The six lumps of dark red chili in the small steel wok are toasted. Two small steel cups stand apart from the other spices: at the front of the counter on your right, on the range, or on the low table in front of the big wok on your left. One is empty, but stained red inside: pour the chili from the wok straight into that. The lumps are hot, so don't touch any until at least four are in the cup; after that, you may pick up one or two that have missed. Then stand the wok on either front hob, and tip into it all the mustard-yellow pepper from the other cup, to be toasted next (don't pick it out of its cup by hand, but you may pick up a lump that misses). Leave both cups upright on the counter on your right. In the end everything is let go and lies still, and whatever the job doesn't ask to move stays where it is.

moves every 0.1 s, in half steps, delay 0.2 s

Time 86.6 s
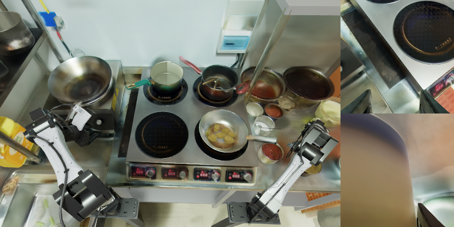C555 R694757345541581457566507575037 L421669349545572553578498438047

R504366534508500492511
R507352537510500489535
R506352534510498489529
R501366522508498492538
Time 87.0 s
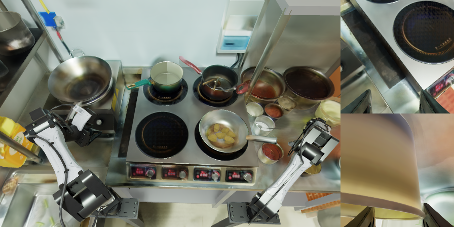C555 R694746347540581457566507575067 L421669349545572553578498438047

R500378516506498492523
R501404514506500492512
R502426516506500492500
R502438516508500492500
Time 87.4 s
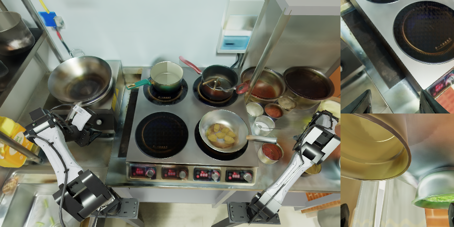C555 R694737348541581457566507575097 L421669349545572553578498438047

R504444518508498492500
R505446519508498492500
R507446521510498489500
R506448519510498489500
